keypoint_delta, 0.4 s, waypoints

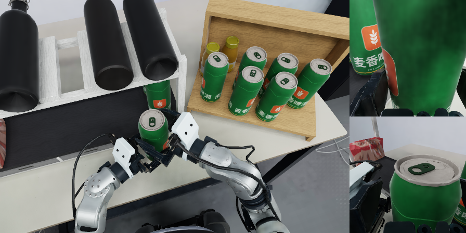R -53 474 249, -85 7 53, 53 1 85, 83. L -45 552 247, 71 7 70, 71 -6 -70, 65. Camera 681, 0 87 50, 100 0 0

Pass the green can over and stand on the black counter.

R549504489499500506510503509 L485485513485489520500481497
